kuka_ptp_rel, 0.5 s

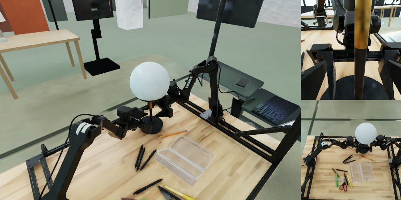R joints -52 106 29 61 -50 -11, 217 -127 109, 2 99 -17, 100 -2 -2, 80. L joints 28 143 85 46 29 5, 223 -127 64, -2 -98 -18, 100 -2 -1, 80. Camera -359 339 714, 64 -51 -57, -62 -78 0

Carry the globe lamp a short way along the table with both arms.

R: PTP_REL {A1 -0.32, A2 -0.25, A3 0.71, A4 -1.99, A5 -0.34, A6 -1.08}
R: GRIP(57.1)
L: PTP_REL {A1 -0.03, A2 -0.18, A3 -0.12, A4 -0.59, A5 0.06, A6 0.47}
L: GRIP(57.5)
